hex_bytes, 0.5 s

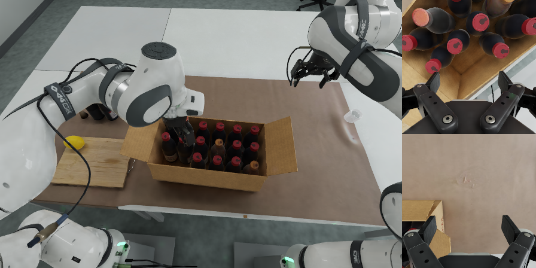R 383 539 532, 1 100 0, 99 -1 -11, 88. L -83 591 351, 0 100 1, 65 0 -76, 87. Camera 871, -1 85 52, 100 1 0

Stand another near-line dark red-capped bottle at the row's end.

800800800800800800000895A4892C800800800000
